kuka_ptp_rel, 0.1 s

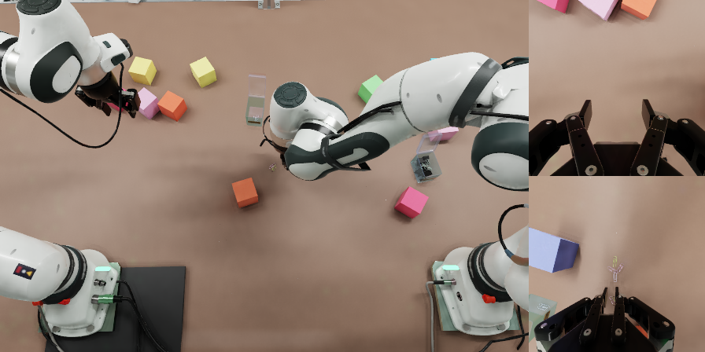R joints 44 30 11 -117 -11 146 141, 335 -34 37, 1 -1 -100, -98 -21 0, 20. L joints -19 -22 -1 -148 0 127 -14, 380 391 241, 0 0 -100, -12 -99 0, 63. Camera -95 17 1036, 35 1 -94, 0 -100 -1

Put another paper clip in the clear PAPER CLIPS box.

R: PTP_REL {A1 0.33, A2 -0.03, A3 -0.30, A4 0.02, A5 0.22, A6 -0.08, A7 -0.03}
R: GRIP(19.6)
L: GRIP(62.1)
